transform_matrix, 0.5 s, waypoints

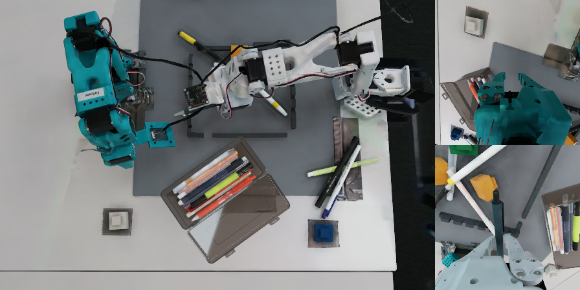R -68 26 91, -8 36 -93, -95 -32 -4, 9. L -171 173 118, -15 -2 -99, 94 30 -15, 18. Camera -255 -14 863, 15 5 -99, 6 -100 -4
right matrix: 0.311 -0.947 -0.082 -0.068 -0.876 -0.320 0.360 0.026 -0.367 -0.040 -0.929 0.091; gripper: 0.009
left matrix: -0.304 0.941 -0.148 -0.171 0.952 0.304 -0.022 0.173 0.025 -0.147 -0.989 0.118; gripper: 0.018

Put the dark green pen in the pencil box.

right matrix: 0.487 -0.858 -0.165 -0.140 -0.787 -0.513 0.342 0.029 -0.378 -0.037 -0.925 0.088; gripper: 0.000
left matrix: -0.201 0.967 -0.155 -0.169 0.979 0.201 -0.015 0.186 0.017 -0.155 -0.988 0.113; gripper: 0.019
